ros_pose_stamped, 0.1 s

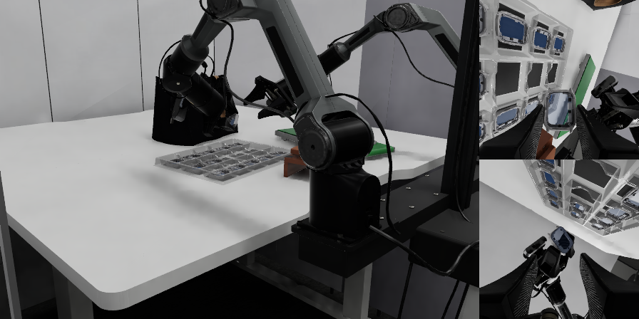R 449 14 131, 16 91 -38, -86 -6 -50, 49. L 452 96 109, 15 -81 -56, 24 -52 82, 37. Camera -343 810 302, 70 -66 -27, -68 -73 0
right_pose: {position: {x: 0.4488, y: 0.0140, z: 0.1309}, orientation: {x: -0.691, y: 0.459, z: 0.225, w: 0.510}}
right_gripper: {position: 0.0489}
left_pose: {position: {x: 0.4519, y: 0.0956, z: 0.1086}, orientation: {x: 0.872, y: 0.143, z: 0.007, w: 0.467}}
left_gripper: {position: 0.0368}

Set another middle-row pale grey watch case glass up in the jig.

right_pose: {position: {x: 0.4515, y: 0.0154, z: 0.1273}, orientation: {x: -0.687, y: 0.464, z: 0.223, w: 0.513}}
right_gripper: {position: 0.0495}
left_pose: {position: {x: 0.4447, y: 0.0880, z: 0.1255}, orientation: {x: 0.790, y: 0.322, z: -0.099, w: 0.512}}
left_gripper: {position: 0.0306}
